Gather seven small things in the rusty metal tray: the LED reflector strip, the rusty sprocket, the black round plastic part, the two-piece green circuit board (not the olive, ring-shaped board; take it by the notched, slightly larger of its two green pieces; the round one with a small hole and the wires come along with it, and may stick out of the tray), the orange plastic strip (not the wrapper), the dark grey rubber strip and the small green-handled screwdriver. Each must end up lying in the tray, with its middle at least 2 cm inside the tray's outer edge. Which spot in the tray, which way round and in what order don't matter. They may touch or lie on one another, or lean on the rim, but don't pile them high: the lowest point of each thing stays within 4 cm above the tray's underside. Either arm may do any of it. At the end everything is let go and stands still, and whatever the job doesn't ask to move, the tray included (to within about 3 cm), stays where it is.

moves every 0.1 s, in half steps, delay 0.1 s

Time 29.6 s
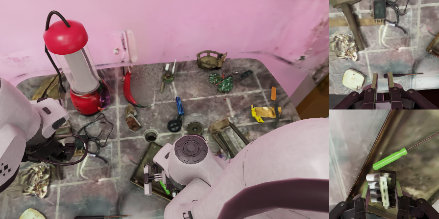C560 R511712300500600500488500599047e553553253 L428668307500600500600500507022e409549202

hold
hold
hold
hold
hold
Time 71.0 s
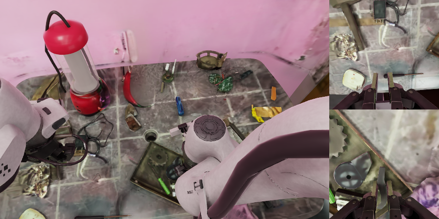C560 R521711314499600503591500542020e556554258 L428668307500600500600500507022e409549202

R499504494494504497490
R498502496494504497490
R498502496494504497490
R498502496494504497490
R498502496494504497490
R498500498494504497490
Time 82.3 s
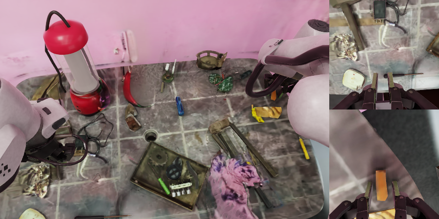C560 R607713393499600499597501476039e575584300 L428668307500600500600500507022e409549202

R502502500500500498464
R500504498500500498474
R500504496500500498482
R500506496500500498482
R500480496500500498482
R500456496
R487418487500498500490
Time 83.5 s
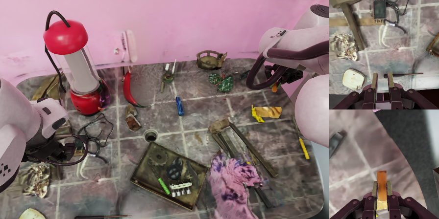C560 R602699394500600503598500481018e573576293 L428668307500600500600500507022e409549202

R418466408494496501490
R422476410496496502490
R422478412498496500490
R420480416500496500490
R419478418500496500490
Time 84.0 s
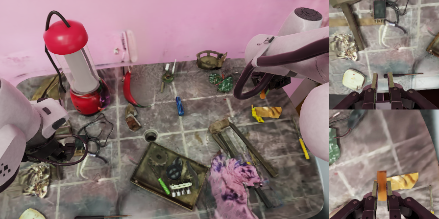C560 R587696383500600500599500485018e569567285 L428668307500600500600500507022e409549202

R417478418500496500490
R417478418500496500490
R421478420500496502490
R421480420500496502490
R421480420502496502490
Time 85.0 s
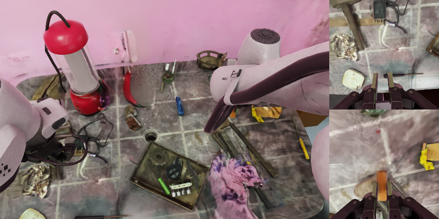C560 R556696363500600500600500495018e563558271 L428668307500600500600500507022e409549202

R425482423502496500490
R427484425502496500490
R427482425500496500490
R427482423500496502490
R429482427500496502490
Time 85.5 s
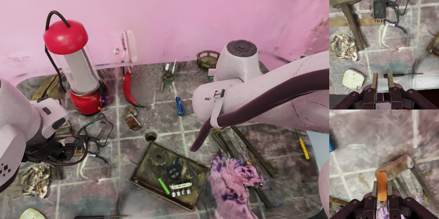C560 R542696354500600500600500500018e561556266 L428668307500600500600500507022e409549202

R429484427502496500490
R429484425502496500490
R431486427500496500490
R431486425500496500490
R433484427500496500490
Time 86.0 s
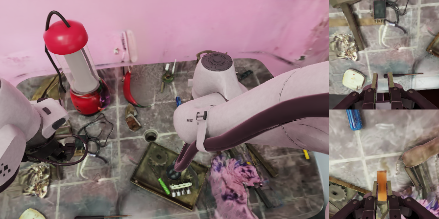C560 R525695343500600500600500505018e559554261 L428668307500600500600500507022e409549202

R434484430
R434486430502496500490
R432486431502496500490
R436486432500496500490
R432484437502496502490
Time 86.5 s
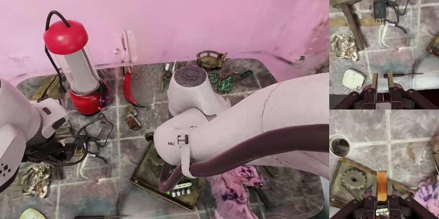C560 R512695334500600500600500509018e557553258 L428668307500600500600500507022e409549202

R429484441504496502490
R427482445506496503490
R427486445506496503490
R425490447504496502490
R424494449504496504490
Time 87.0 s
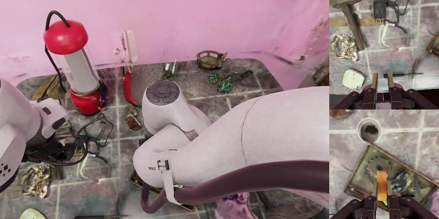C560 R494694323498600502599502515018e553554255 L428668307500600500600500507022e409549202

R432514451
R436536456502496500490
R447548463
R464564477
R481566488
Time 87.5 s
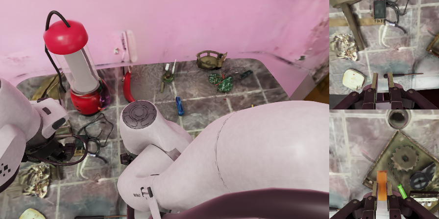C560 R481698314495600504598504519018e549555255 L428668307500600500600500507022e409549202

R492560497
R500550500
R502540500498502498490
R504526502
R506520503
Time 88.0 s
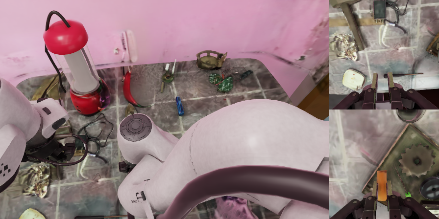C560 R479708313496600503598504519018e543559261 L428668307500600500600500507022e409549202

R506516503498502496490
R506512503
R508512501
R510516499
R515516495497502494490
R519518492495502491490
R523520488493502491490
R523520488493502491490
R523520488493502491490
R523520488493502491490
R523520488493502491490
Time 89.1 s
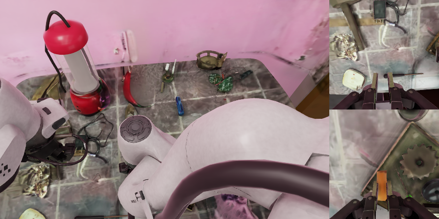C560 R480710312496600502598503519018e541560262 L428668307500600500600500507022e409549202

R519516492495502491490
R508504501
R504498504
R502498502
hold
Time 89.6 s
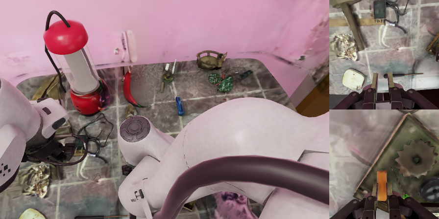C560 R482713311500600499598500519018e540561263 L428668307500600500600500507022e409549202

hold
hold
hold
hold
R500498500502500500514
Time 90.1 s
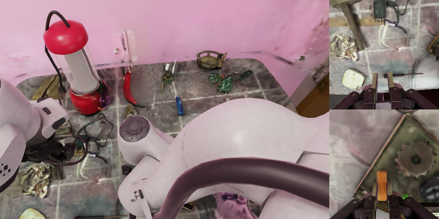C560 R482713311500600499598500518018e540561263 L428668307500600500600500507022e409549202

R500496502502500500511
R500494500500500500511
R498492500
R496468498
R496444500
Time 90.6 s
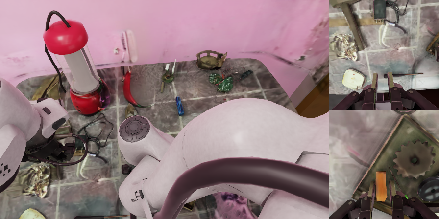C560 R483713311501600500598499518030e540561263 L428668307500600500600500507022e409549202

R501418506
R507396513502498504500
R524392526502496504500
R539398538501494506500
R553418551499492506540
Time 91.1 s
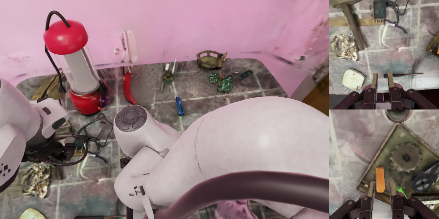C560 R483703314502600500598498518030e545557259 L428668307500600500600500507022e409549202

R563438556499492506540
R565460558497492506540
R563472558497492506540
R561478560497492506540
R556480562497492506532
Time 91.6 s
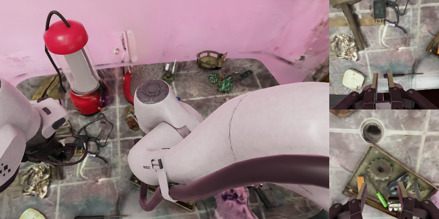C560 R495696326502600501598498520064e551555258 L428668307500600500600500507022e409549202

R554480565497490506523
R552482567497490506514
R550486569497490506505
R550490571497492506500
R547492573497492506500
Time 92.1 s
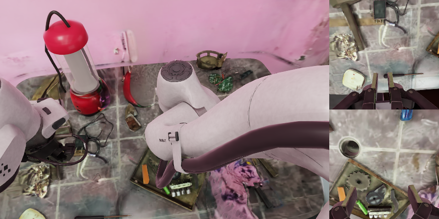C560 R508694338503600501597497523091e554555261 L428668307500600500600500507022e409549202

R547494575497490506500
R547494575497490506500
R547492575499490508500
R547492577499492508500
R547492577499492508500
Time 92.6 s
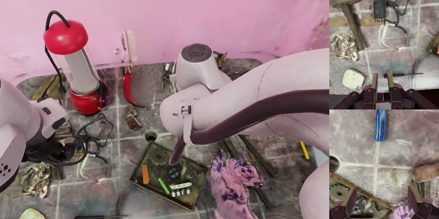C560 R520694351503600500597497526091e556557266 L428668307500600500600500507022e409549202

R547492577497490506500
R547492577497490506500
R545492579497490508500
R545494581499490508500
R547494581499492508500
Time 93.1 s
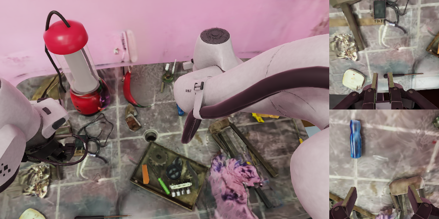C560 R532694364503600500596497528091e557560272 L428668307500600500600500507022e409549202

R547494581499492508500
R547494581499492508500
R544492583499490508500
R544492583499490508500
R544494585499490508500
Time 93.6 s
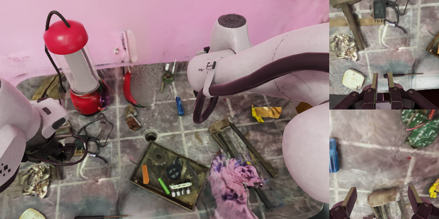C560 R544694377504600500595496531091e559564280 L428668307500600500600500507022e409549202

R544498585501490510500
R544500587501490510500
R528500565501492510500
R522506560501492508500
R517508556501492508500
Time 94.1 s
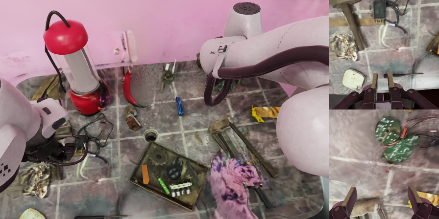C560 R554695389504600500594497533091e562570287 L428668307500600500600500507022e409549202

R515510554501492510500
R508504543501494510500
R505508537501494510500
R499510532501494510500
R495510528501494510500
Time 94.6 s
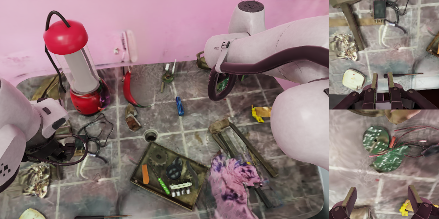C560 R559699395504600499594496535091e562575292 L428668307500600500600500507022e409549202

R496508526501494510500
R496506526501494510500
R496504526501496510500
R496504526503496510500
R494504524503496510500
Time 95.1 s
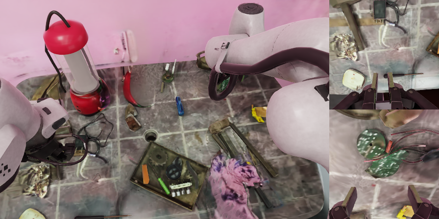C560 R560703397504600499593496536091e563578295 L428668307500600500600500507022e409549202

R492498521503496510500
R488494519503496510500
R488490519503496510500
R486488517503496510500
R486488517503496510500
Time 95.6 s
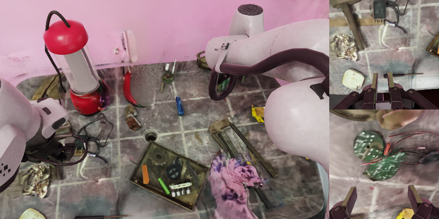C560 R561704398505600498593496535091e563579296 L428668307500600500600500507022e409549202

R487488515503496510500
R491490513503496510500
R493494507501496506500
R496496504
hold
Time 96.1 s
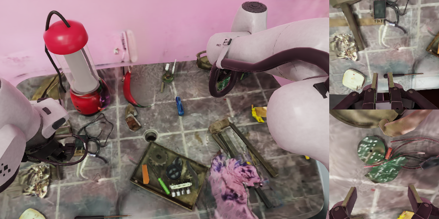C560 R560703400501600500593500537091e564579296 L428668307500600500600500507022e409549202

R496500498
hold
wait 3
R502514502
R501528506502500500500
R501544510504500500500
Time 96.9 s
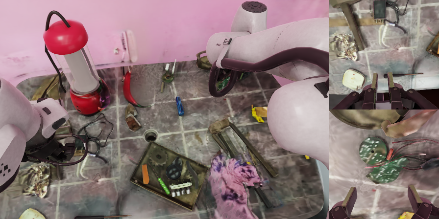C560 R559703400500600499593500538091e564580296 L428668307500600500600500507022e409549202

R501550514506500501500
R500544518508500501500
R498540516506500501500
R498532516
R498522516
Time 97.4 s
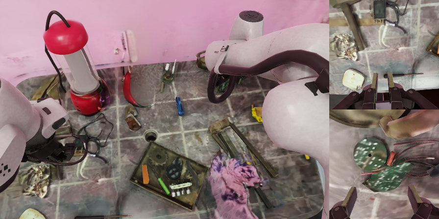C560 R560711400500600500593500538091e564583299 L428668307500600500600500507022e409549202

R498518516
R498518516
R499516514
R499514514
R499512508
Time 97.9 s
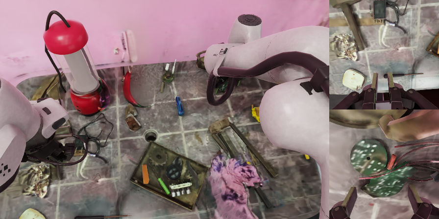C560 R560714400500600500593500537091e563585300 L428668307500600500600500507022e409549202

R500510502502500500500
R498508500
R498506502
R498504502
hold
